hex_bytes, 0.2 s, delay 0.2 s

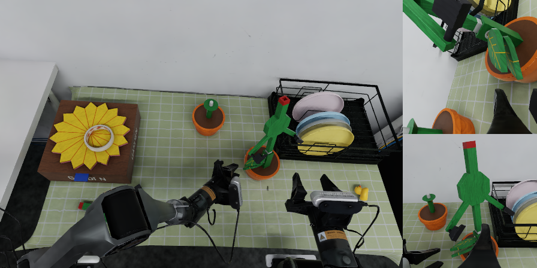R 300 566 195, 1 27 96, 100 1 -1, 58. L 166 768 284, 66 35 66, 19 78 -60, 26. Camera 893, 7 88 47, 100 -8 0

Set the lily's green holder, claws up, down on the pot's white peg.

8008008008008008006B17217F96D2665727814876
